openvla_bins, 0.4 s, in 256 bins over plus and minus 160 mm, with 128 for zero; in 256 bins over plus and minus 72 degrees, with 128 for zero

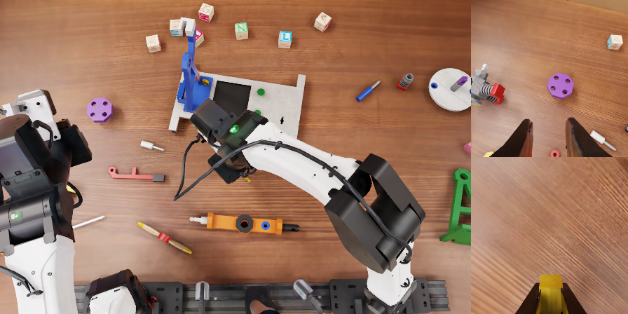R -4 16 875, -7 19 98, 74 -65 18, 14. L -309 -51 693, -23 -54 81, 95 -30 7, 25. Camera 886, -1 -30 -95

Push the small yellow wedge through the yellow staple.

129 127 130 132 101 70 0 128 128 128 128 128 128 70
